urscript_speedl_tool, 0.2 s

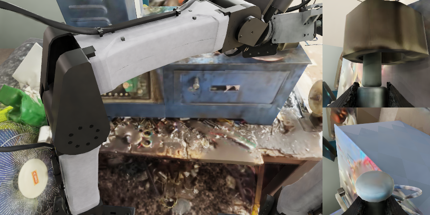R 357 272 481, -20 63 75, 11 77 -63, 19. L 229 268 452, 49 47 74, 9 81 -58, 30. Camera 564, -4 76 65, 100 5 0

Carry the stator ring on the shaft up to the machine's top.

speedl(in_tool([0.003, 0.019, 0.018, 0.01, -0.01, -0.01]), a=5) # right
rq_move(255) # right
speedl(in_tool([-0.013, 0.014, 0.015, 0.01, -0.01, 0.02]), a=5) # left
rq_move(255) # left
